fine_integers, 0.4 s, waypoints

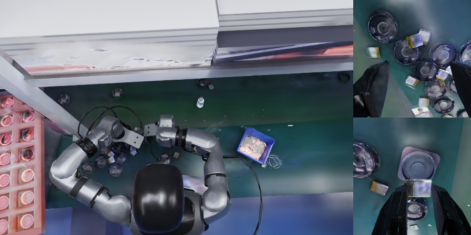R 279 -2 56, -1 0 -100, 100 -7 -1, 24. L 254 159 102, -6 -12 -99, -91 41 1, 65. Camera 6 -29 1000, 36 -1 -93, -4 -100 0
27854,-222,5636,-22937,-21426,120,2448,25410,15904,10225,16424,-25369,1014,6537

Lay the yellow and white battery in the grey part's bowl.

27619,262,2948,-23001,-21354,95,1780,25335,15915,10128,16343,-25382,1056,6610
